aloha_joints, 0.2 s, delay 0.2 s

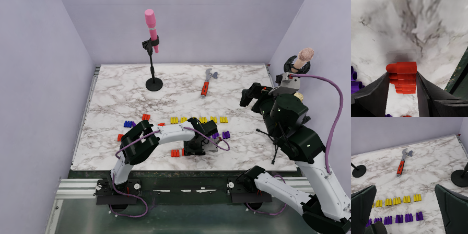R joints 33 45 73 -38 35 17, 242 -251 403, 99 -4 -15, -7 -98 -18, 87. L joints -64 118 86 -54 4 27, 166 -22 27, -1 -8 -100, -100 2 1, 36. Camera -174 46 947, 51 -1 -86, -1 -100 0
[-1.124, 2.052, 1.497, -0.943, 0.062, 0.466, 0.41, 0.583, 0.792, 1.267, -0.669, 0.612, 0.303, 1.00]

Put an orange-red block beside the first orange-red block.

[-1.132, 2.054, 1.463, -0.901, 0.054, 0.470, 0.24, 0.583, 0.792, 1.267, -0.669, 0.612, 0.303, 1.00]
